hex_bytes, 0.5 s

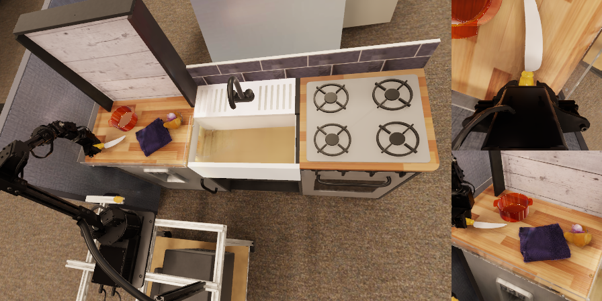R -653 674 315, -3 100 2, 29 3 -96, 25. Camera 700, -26 90 34, 96 28 0

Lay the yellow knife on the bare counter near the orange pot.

7F97E382C8157FD81F33B
